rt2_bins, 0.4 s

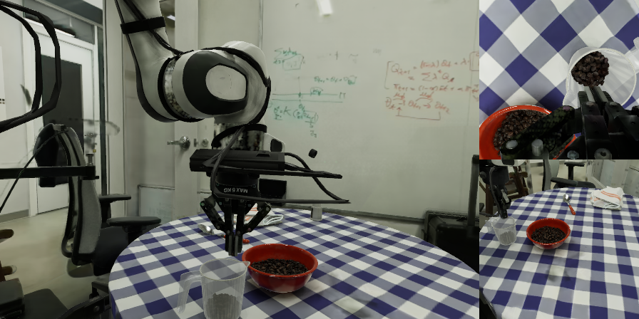R 382 -49 123, -5 0 -100, -55 84 3, 5. Camera 19 -364 323, 76 64 -9, 64 -76 2

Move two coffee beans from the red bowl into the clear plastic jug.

0 119 131 126 128 128 128 255
